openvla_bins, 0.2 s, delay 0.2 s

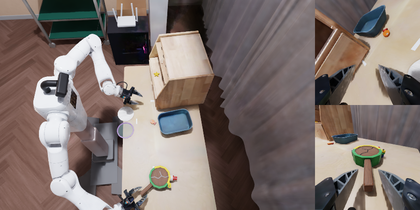R -93 549 1267, 70 -35 62, 65 68 -34, 51. L -142 -40 1532, 80 33 50, -50 82 26, 57. Camera 1431, 1 -46 -89

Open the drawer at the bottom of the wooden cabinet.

128 128 128 128 128 128 149 137 97 144 160 152 115 165
